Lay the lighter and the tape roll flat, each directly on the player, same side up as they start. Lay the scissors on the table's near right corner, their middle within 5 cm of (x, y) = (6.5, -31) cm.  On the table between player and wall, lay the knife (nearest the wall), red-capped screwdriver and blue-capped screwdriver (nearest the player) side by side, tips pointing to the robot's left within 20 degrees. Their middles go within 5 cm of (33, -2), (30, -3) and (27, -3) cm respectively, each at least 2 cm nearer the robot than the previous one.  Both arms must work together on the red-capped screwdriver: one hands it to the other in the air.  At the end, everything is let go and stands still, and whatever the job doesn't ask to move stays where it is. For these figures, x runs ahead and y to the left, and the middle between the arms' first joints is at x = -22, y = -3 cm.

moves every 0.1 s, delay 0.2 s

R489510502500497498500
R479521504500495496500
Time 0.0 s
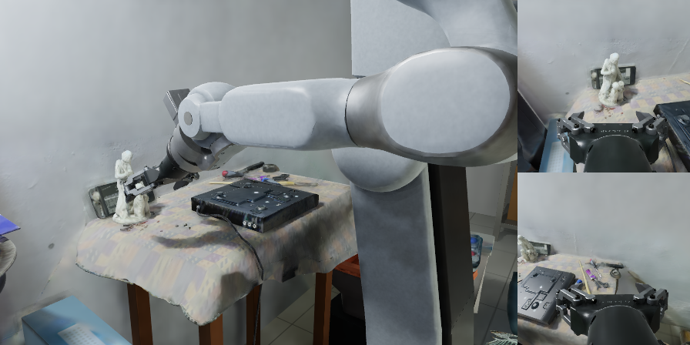C516 R552529531426560530540504591102e662486439 L444567446447561559574499568102e544510335

R475523505499494496500
R474523505499494496500e502508548
R474524507500494495500e501506551
R476525504499493495500
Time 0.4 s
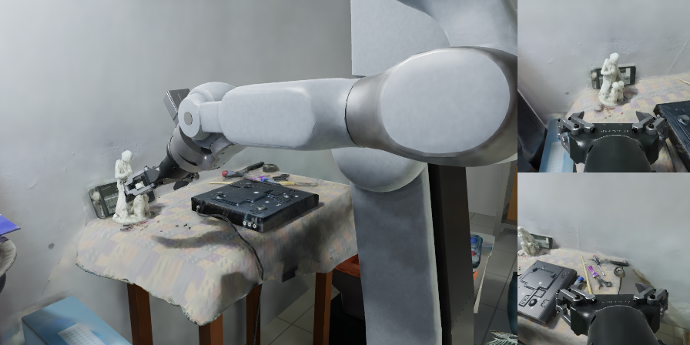C516 R545536533428564525535502594102e662490450 L444567446447561559574499568102e544510335

R475524505500494496460
R474525506500494495460
R475524505499494495460e489504546
R475524507500494496460e488501548
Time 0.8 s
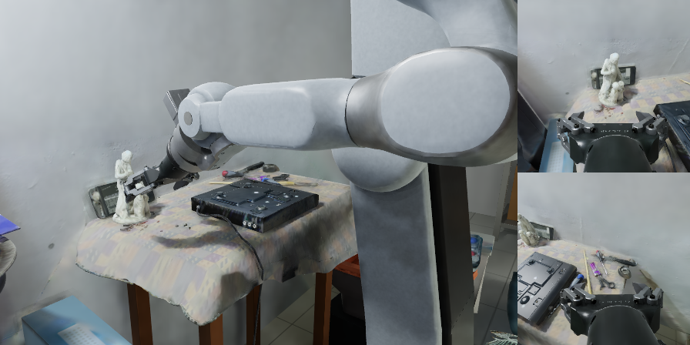C516 R535546535430569518526501596083e660494468 L444567446447561559574499568102e544510335

R476526506500494495460
R476525505499494495472
R475524507500494495488
R475525507500494495500e476503539
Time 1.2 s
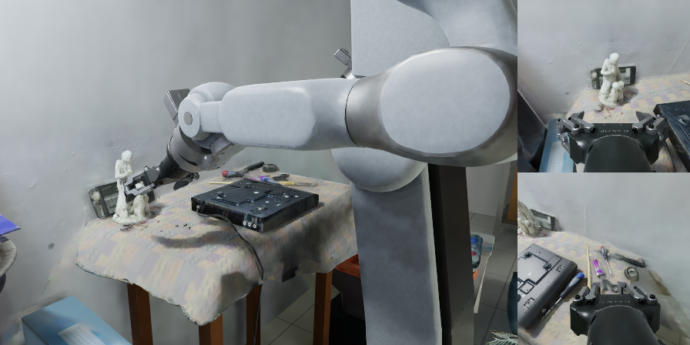C516 R525556537434574512518500598028e654496485 L444567446447561559574499568102e544510335

R476524505499494496500e477501537
R476523507500494495500
R474522507500494495500
R475519506500495496500
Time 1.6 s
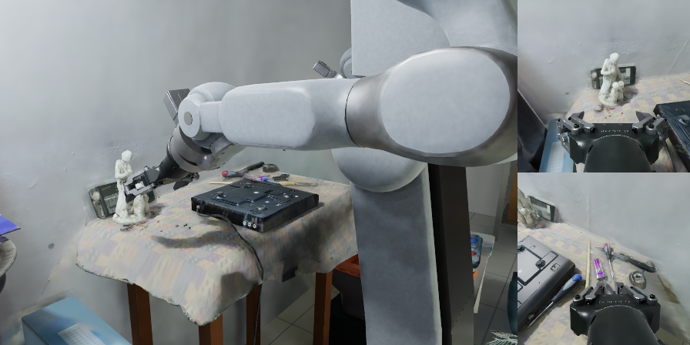C516 R515566539438578506510500600021e644498499 L444567446447561559574499568102e544510335

R486512505500497497500
R487508503
R486507503500498498500
R485506503
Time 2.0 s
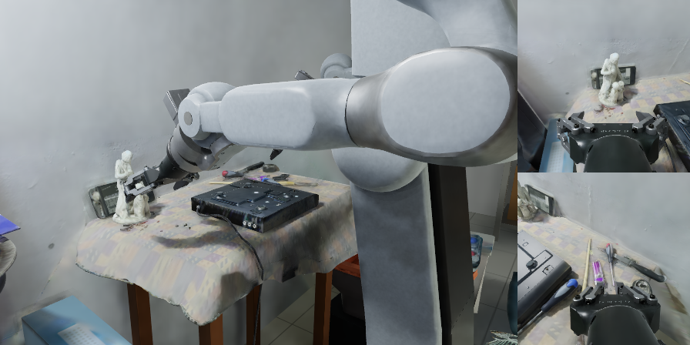C516 R507572541441581502504500600021e634499509 L444567446447561559574499568102e544510335

R489505504500498498500
R491504503
R493503503
R494503502
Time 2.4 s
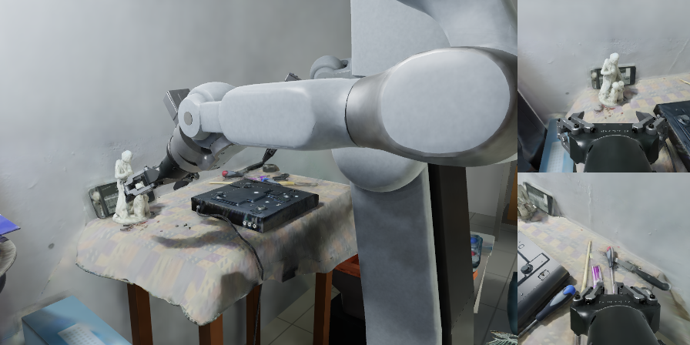C516 R501574541443582500501501600021e629498514 L444567446447561559574499568102e544510335

R494503501500499499500
R494503501e493495510
R494502502
R497502503
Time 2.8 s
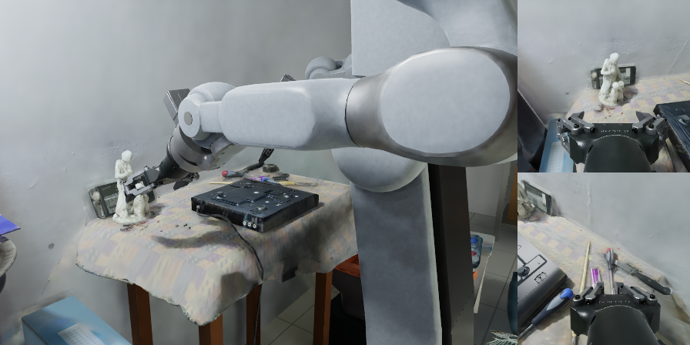C516 R499576542443582499500501600021e626498516 L444567446447561559574499568102e544510335

R498500501
Re499497504
Re499497504
hold
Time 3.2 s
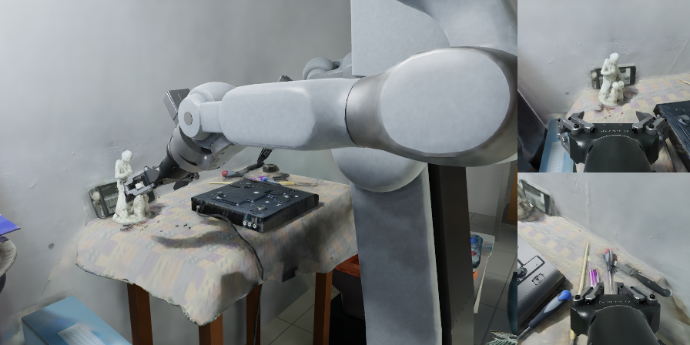C516 R498576542444583499500501600021e625497518 L444567446447561559574499568102e544510335

hold
hold
hold
R498502502500499500493
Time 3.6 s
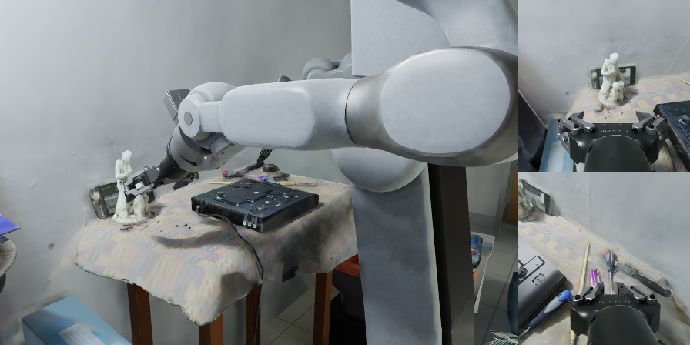C516 R498576542444583500500501600021e625496519 L444567446447561559574499568102e544510335

R497503503500498500493
R497505504500498500495
R498504502
R498504500e496493509
R496505499e495492510
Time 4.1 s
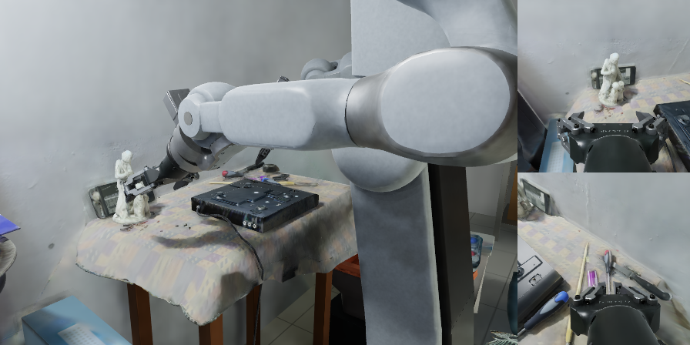C516 R497577544444583499498500600015e623496520 L444567446447561559574499568102e544510335

R498506502
R497505502
R496505500
R495505499e494496506
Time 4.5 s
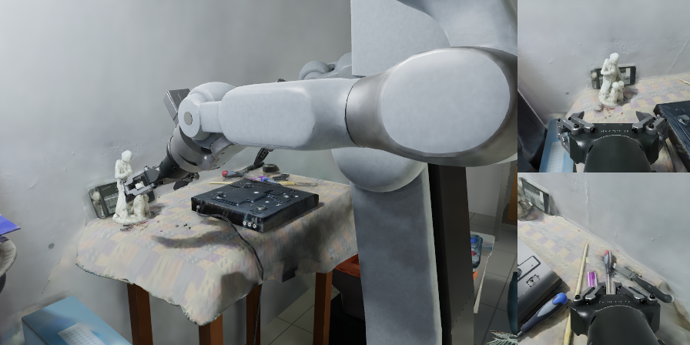C516 R495578544444583498498500600015e622494523 L444567446447561559574499568102e544510335

R496506499e494495508
R497506501
R498505501
R496505500
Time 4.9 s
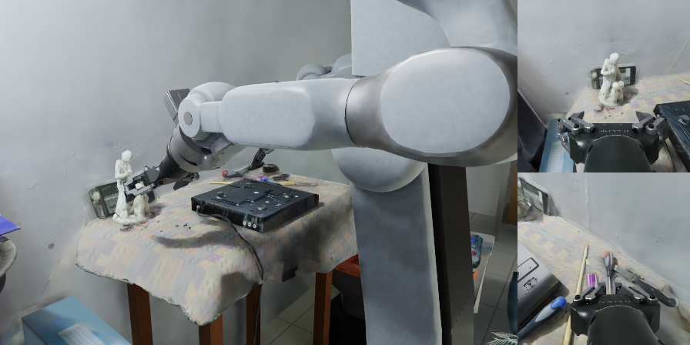C516 R493580544443582498498501600015e620494524 L444567446447561559574499568102e544510335

R496506500
R497505500e495494507
R498505500e495493508
R500506501
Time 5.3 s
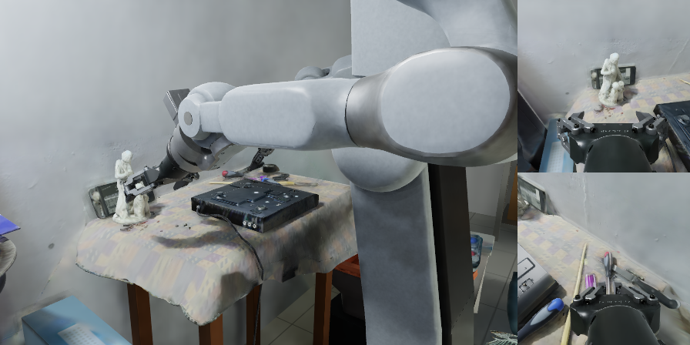C516 R492582544443582498498501600015e618494524 L444567446447561559574499568102e544510335

R500507502
R499507500
R498507500
R497507500e494496506
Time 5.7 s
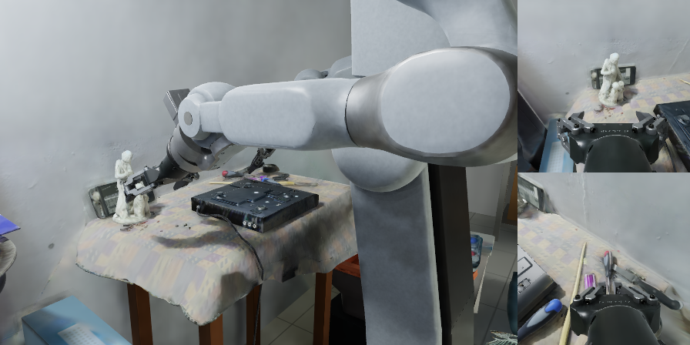C516 R491584544444583498498500600015e617493526 L444567446447561559574499568102e544510335

R498507500e494494507
R499506501
R500507502
R499507501
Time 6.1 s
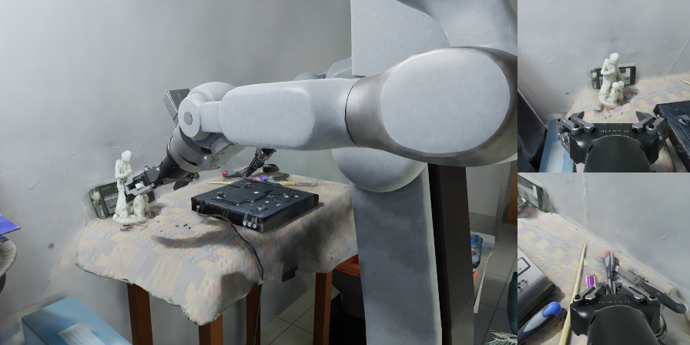C516 R490586544443582498497501600015e615492527 L444567446447561559574499568102e544510335

R498507500
R500500500
R500500500500500500500
hold
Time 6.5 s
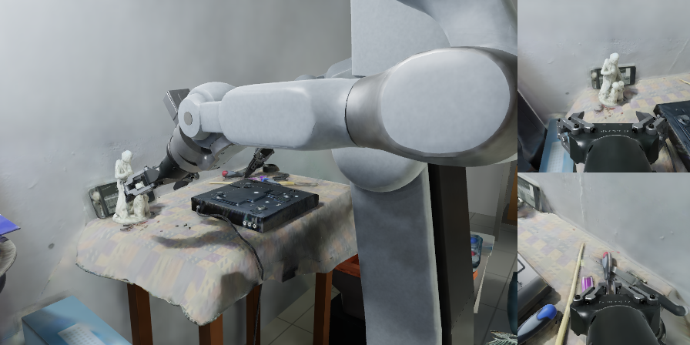C516 R488587545443582499498500600015e614493527 L444567446447561559574499568102e544510335

hold
R501502499
R501502499
R504501498500500499500
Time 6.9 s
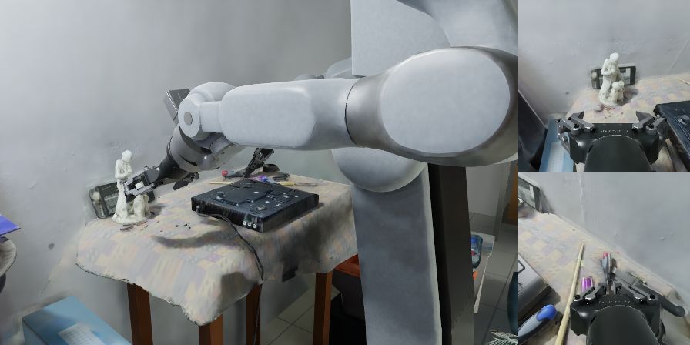C516 R488587545443582499498500600015e614493527 L444567446447561559574499568102e544510335

R507500497500500498500
R506499498500500498486
R503499499500500499486
R501500500500500500493
hold
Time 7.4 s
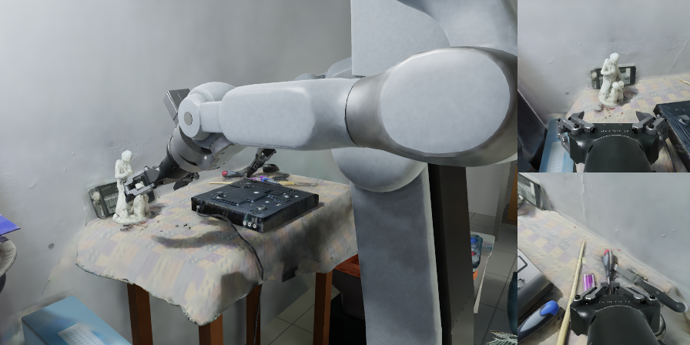C516 R490587544444583499498500600005e614492527 L444567446447561559574499568102e544510335

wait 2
R501495500
R501490499
R501482498e505487509
R500476499e506484511
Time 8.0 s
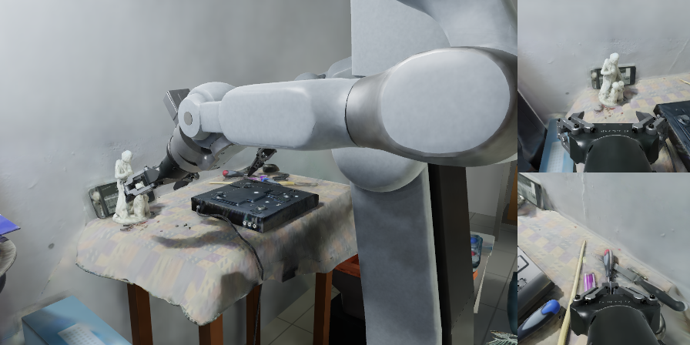C516 R491586544444583498498500600003e615491528 L444567446447561559574499568102e544510335

R501474500
R500474499
R499484499
R497492501
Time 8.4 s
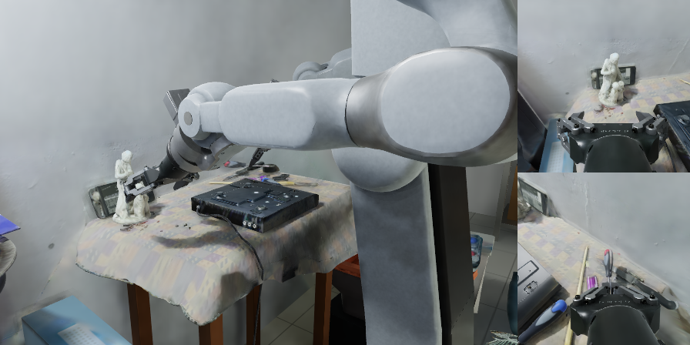C516 R492578543445583498498501600003e618487531 L444567446447561559574499568102e544510335

R498498501
R498498501
R498498501
R499498501
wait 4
R498496493497504501499 L507489508500500495500
R497493485494508502499 L513478516500501490500
R497493480493508502499 L512468522501501490500e432492470
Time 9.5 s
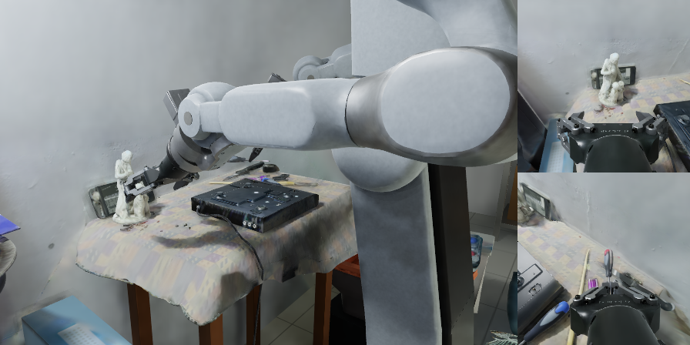C516 R491575543444583499499501600003e619486531 L445567446448563558574498568102e541510334

R497494478493508502499e504499499 L512469520500502491460e395477455
R496492480493509502499e504497501 L518473519498503489460e395473468
R498493481494507502499 L519472520498503489460e415477488
R497493481494508502499 L517473523499503489475e433485505
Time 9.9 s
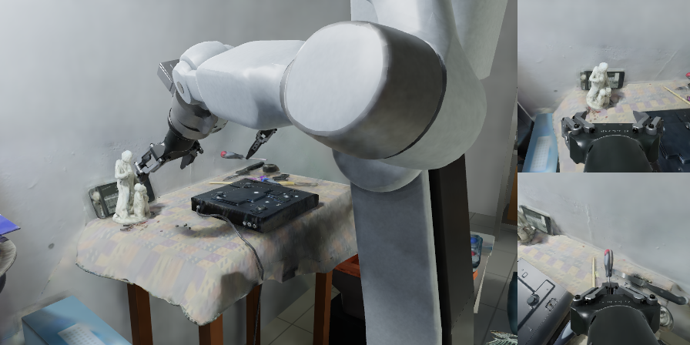C516 R489571536441581498512511599003e621488529 L450558453459569559572485568083e520507327

R497493479493510502499 L516475526500502489487
R496492479493508503499e503496502 L512479523500501491495
R497493479493508503499e502492506 L512483526500502491500e463496522
R499494482494509501499 L512487529500502490500e463497527
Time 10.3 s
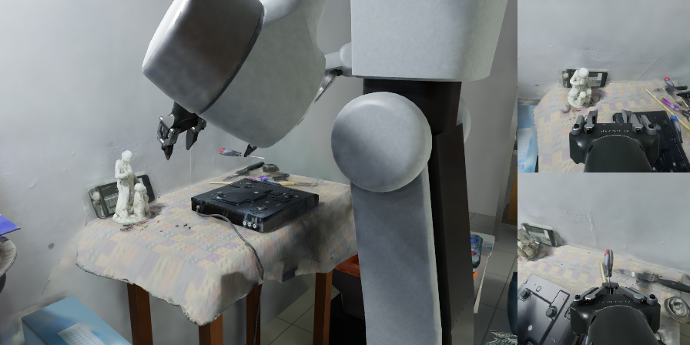C516 R487567529438579499525521595003e623489526 L457548462473576559570474566049e492502329

R497493481494507502499 L507490526500501491500
R496492479493507503499 L507494527499501491500
R497492481493509502499e501499501 L508497532499501489500e477502534
R496492480493509502499e499497503 L506497532500500490500e475498532
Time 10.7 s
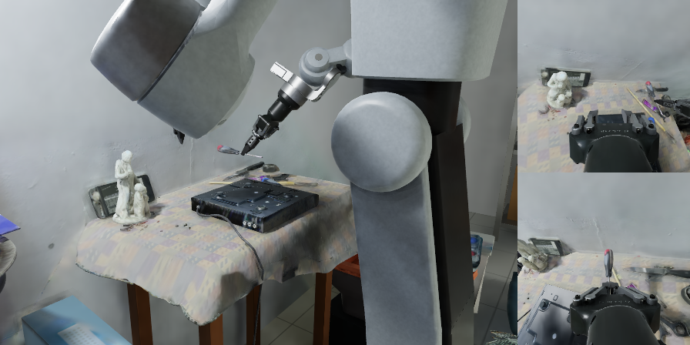C516 R486564523436577500535530589003e624489526 L462543473486579559567464565049e480502340

R497493480494508502499 L505500530499500491500
R497492481494508503499 L509500533499501489500
R497493479493508503499 L507499533499501489500e480495532
R497493480493509502499 L506501532499500490500e477489530
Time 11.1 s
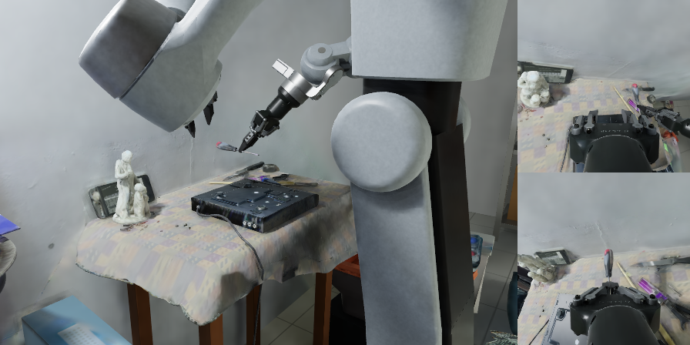C516 R484561516433575502546539580003e625489526 L466541487500581559561454564049e473503354

R496492480493509502499 L505503531499500491500
R496492480494507503499 L507503528499501491500
R498495487496504502499 L503503517499500494500e485488514
R500499493 L500508511e483485506
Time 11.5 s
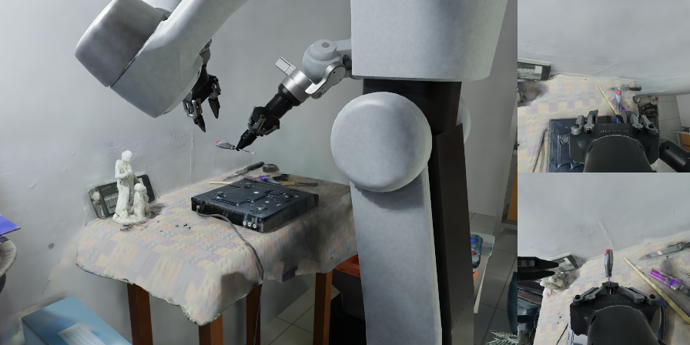C516 R483557509431573504554548569003e625493522 L470541500512580558555445564049e466502367

L500513509
L504513509499501499500
L503509508e489489505
L500507507e484484502
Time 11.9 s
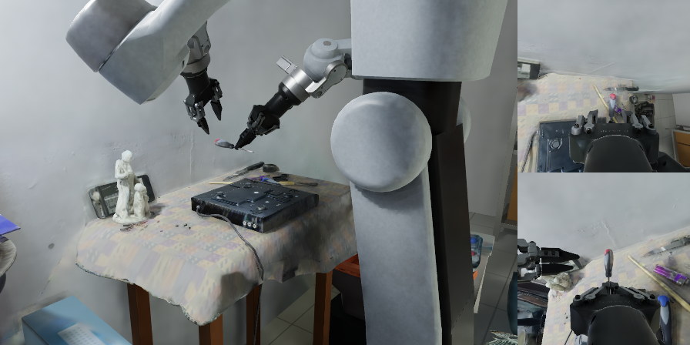C516 R483557507431572503555550567003e625494521 L471544505515580558553444564049e462498372

L499507504
L501507503
L501506504e491490502
L502505505500500499500e488487503
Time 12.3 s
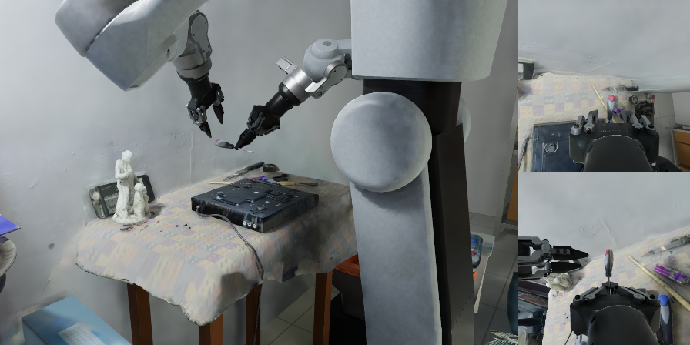C516 R483557507431572503555550567003e625494521 L472546508516580558553444564049e459495374

L499505503
L499504501
L500503500
Le495494500
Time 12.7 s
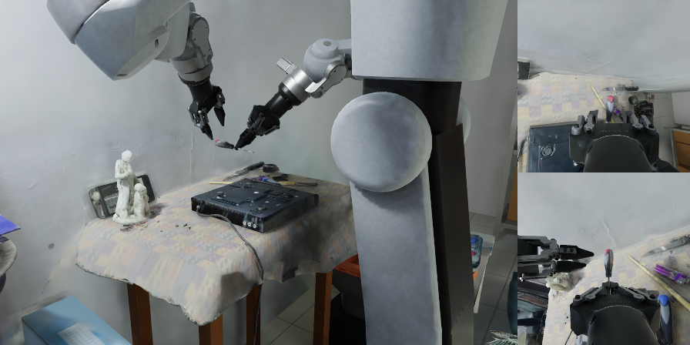C516 R483557507431572503555550567003e625494521 L473548510517580558552443564049e456492375

Le495494500
hold
hold
hold
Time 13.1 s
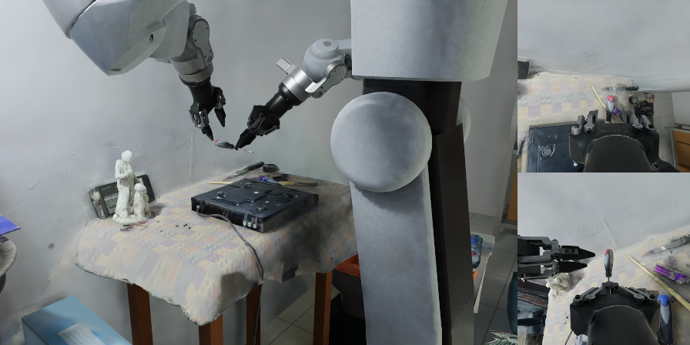C516 R483557507431572503555550567003e625494521 L473548510517580558552443564049e455491376

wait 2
L502506506
L503511511
L505512512
L503509508e495493508
L502508506e492490506
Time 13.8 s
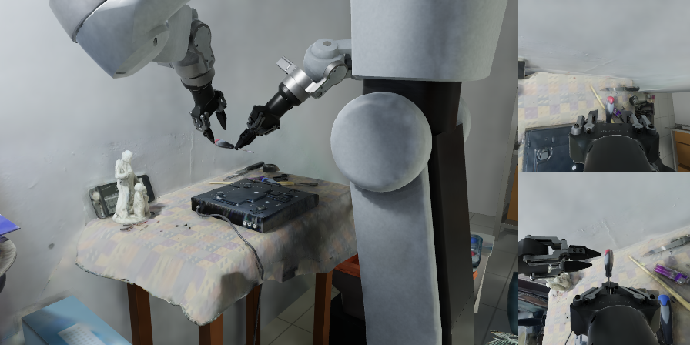C516 R483557507431572503555550567003e625494521 L474551512517580558552443564049e456491378

L500507504
L501507504
L502506505
L502505504e495494504
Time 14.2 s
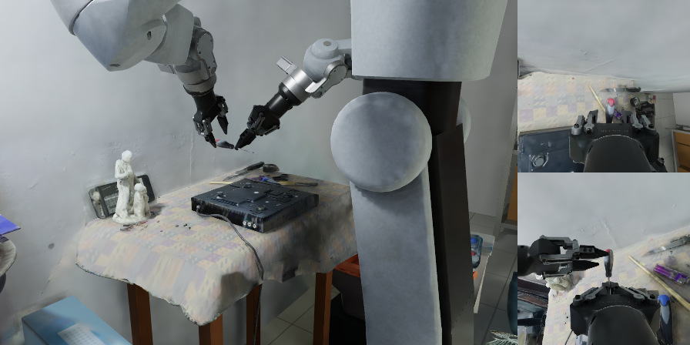C516 R483557507431572503555550567003e625494521 L474554515517580557552443564049e454490380

L501505503e494492504
L501504503
L501503502500500500460
L502501501500500500460
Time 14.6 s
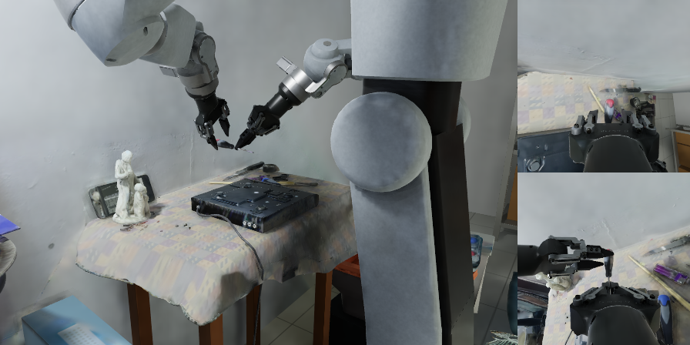C516 R483557507431572503555550567003e625494521 L475556516517580558552443564049e454488382

L501500501500500500471
L500501500500500500490
L500501500500500500490
L500501500500500500490
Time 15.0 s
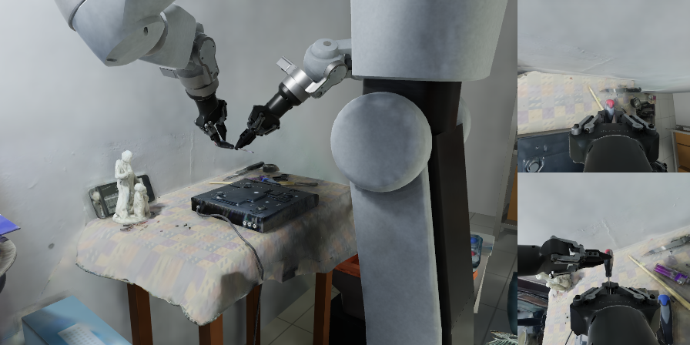C516 R483557507431572503555550567003e625494521 L475556517517580558552443564019e454488383

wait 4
R500500500500500500522
R500500500500500500522
R510490500500500500517
R521479499500500500505
R516484501 Le494491501
R507498509504493499500 Le493490502
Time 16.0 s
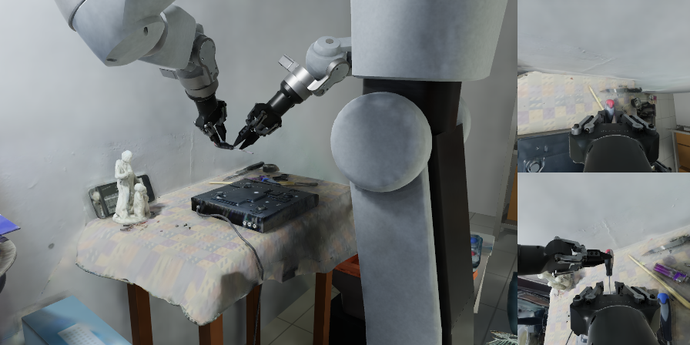C516 R485554507430572503555551566023e627493521 L475557517517580558552443564019e454488383

R504507518507486498500
R506509529510485497500 L499500499500507503490
R506510529510486497500 L497501497499513507490
R505510526509485497510 L492502498499515508490
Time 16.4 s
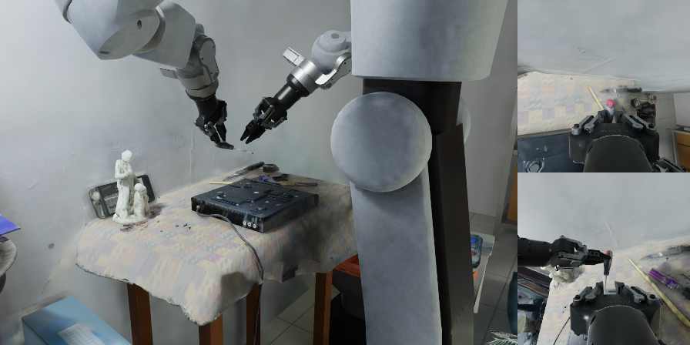C516 R488552510431572498546545577023e630486525 L475557517517580557554444563019e452486384

R505510526509485497510 L495502498499516508490e485472514
R505509528510485498507 L494504497498515508490e484468515
R506509527510485498500e492478517 L492503496498515509490
R506510528509485497500e490477518 L492504496498515509490
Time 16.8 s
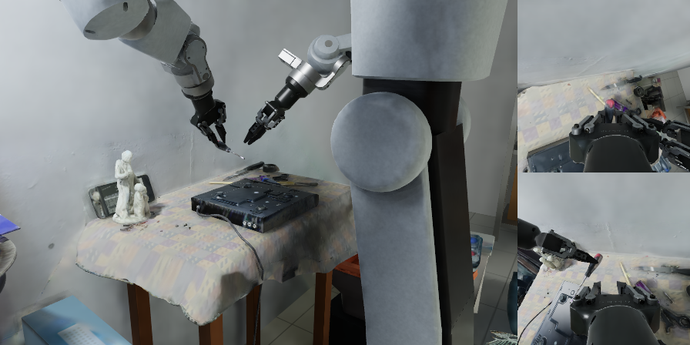C516 R490556519434575493527533591032e629480530 L474557516521583552572451549019e448479388

R506509529510485497500 L495503497499516508490e486462519
R506509529510486497500 L493502497499516508490e485451524
R506510526509486497500 L488503495498515510490
R505509527509485497500 L489505495498515510490
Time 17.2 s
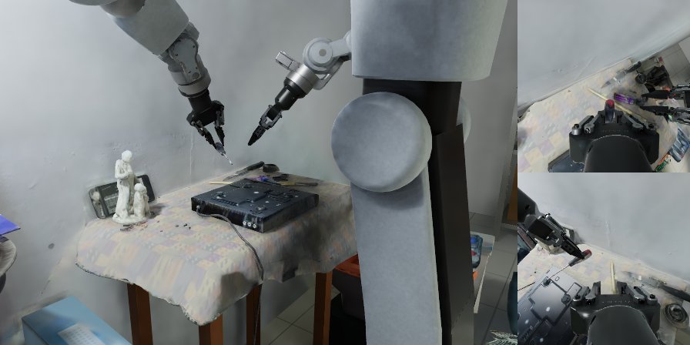C516 R492559528438578488505519598033e625473536 L473558515523586546587461530019e444468394

R504508527509485498500e485486512 L492505495498516509490e497463523
R503508527509485498500e484486511 L490506495498515509490e499467522
R505509527509485497500 L487506495499515509490
R504508526509486498500 L488508494499515508490
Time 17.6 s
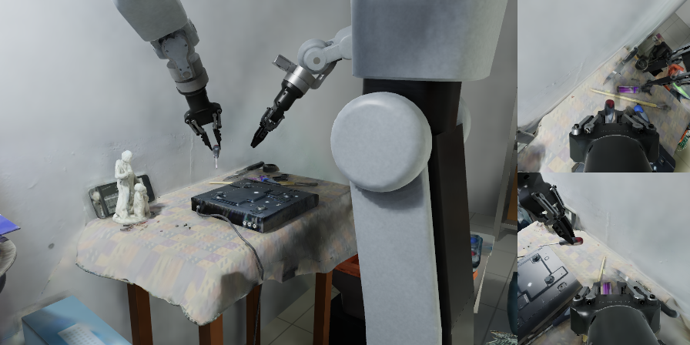C516 R495563537444581485482506598033e620469539 L471559514521590539596474509019e442454404

R504508526509485498500 L488509494498515508490e505476522
R505508525509485497500 L488510495498515509490e507472525
R503507527509486498500 L486510495499515510490
R503508526509485498500 L486513493498515509490
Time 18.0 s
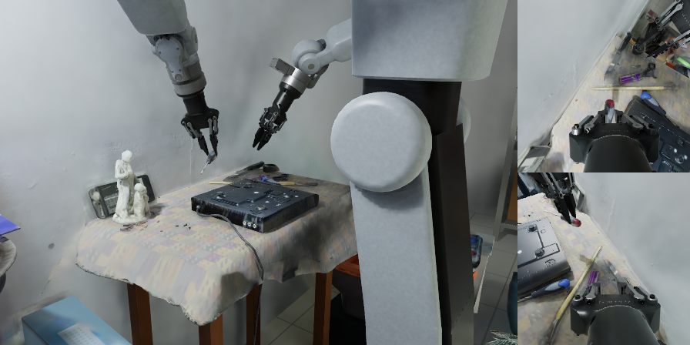C516 R497566547450585484460494591033e615466542 L469563513519593533598485486019e444446412

R504509526509485497500 L487514492498515508490e510484521
R502511526508486498500 L486512494499515508490e510484520
R501512524507488499500 L484510493499513508490
R502511519506492498500 L487508494499509506490
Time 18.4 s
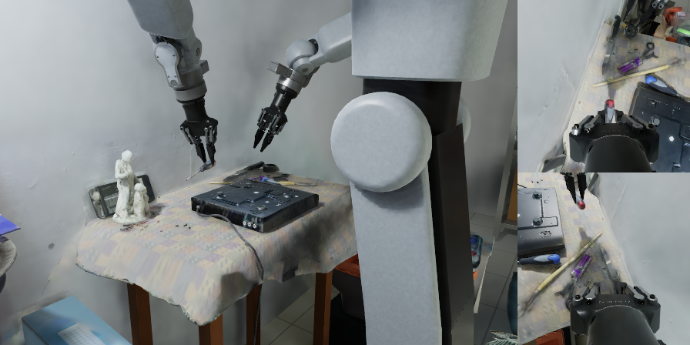C516 R499570557456589484440484578033e608465544 L466568512514595528593496464019e447441420

R501510515504494498500 L490505496499506504490
R500508512503494499500 L491503497499505504490
R501508512503496499500 L491502497499505503490
R501506510503497499500 L492502496499504502490
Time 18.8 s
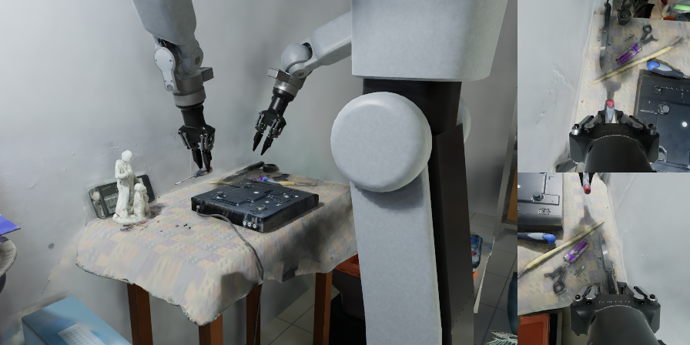C516 R499574563460590485430480568033e602466545 L464572511511596525588503452019e450440424

R500505507502497499500 L490501496500503502490
R500504506501497499500 L491501497500502502490
R500504507502498500500 L493501497499502502490
R500505507502498500500 L493501497499503502490
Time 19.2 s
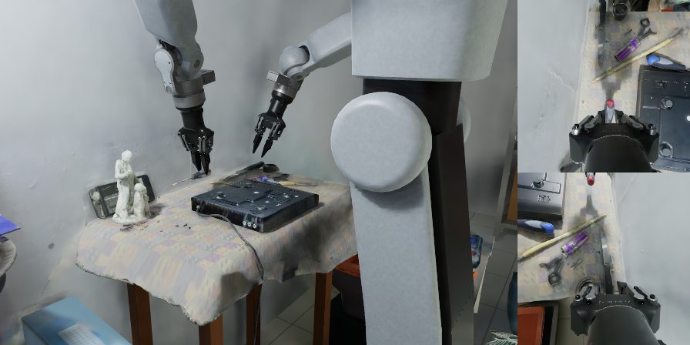C516 R499576567462591486426479564033e599467545 L463573510509596525585505447019e451440426

R500505506501498499500 L492501496499503502490
R501503504 L492500496
R500500502 L493498497
L493498497
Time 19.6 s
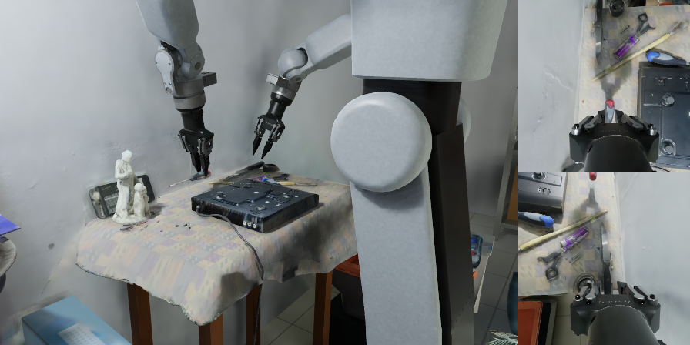C516 R499578568462592486424478561033e597467545 L463574510508597524582507444019e451440427

L494498497
L494498497
L496499498
L498499499
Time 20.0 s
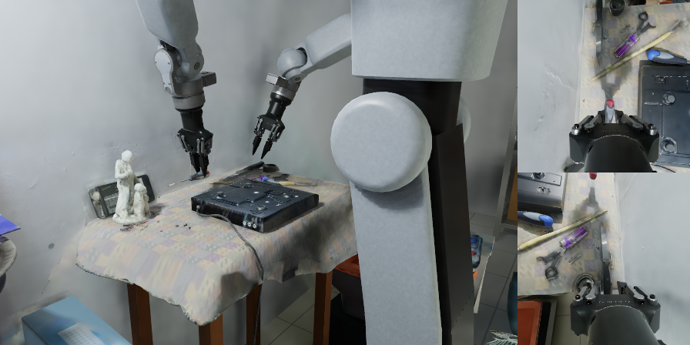C516 R499578569463592486424478561033e597467545 L462574510508597523582507443019e451439427

hold
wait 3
R495509496499498498496 L499511500
R489518492497497495500 L499521500
R488519491498498496500 L500524498
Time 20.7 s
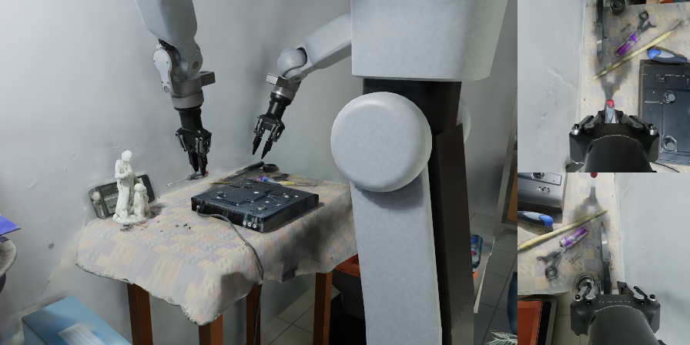C516 R499578569463592486424479561032e596467545 L461574510508597524582507444019e452439427

R490515495 L499520500e501520499
R497511499 L497513502e500517497
R499509498 L500510501
R499506499500500501492 L500506501
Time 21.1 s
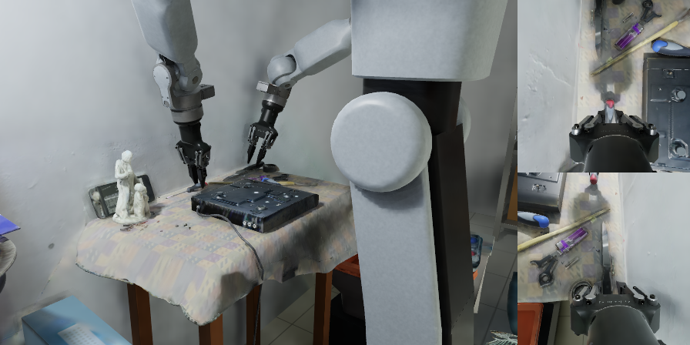C516 R495584566468593484421483559030e587471543 L461582509508597523582507443019e453446428

R499504499500499501492 L500503502
R500503499499500500481 L500502502501500500514
R500502499499500500485 L501502501501500500510
R500501498500500500490 L501502500500500500507
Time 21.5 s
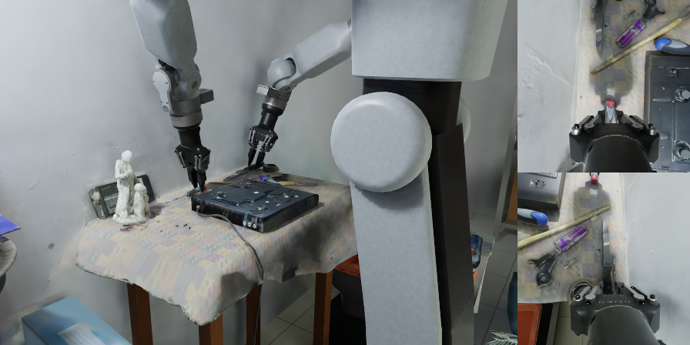C516 R495586566467593484421483559021e586472543 L461584509508597523582507444020e453448427

R500501498500500500490
R500496498500500500490 L500489500
R501492499 L500478499
R501486499 L498469494
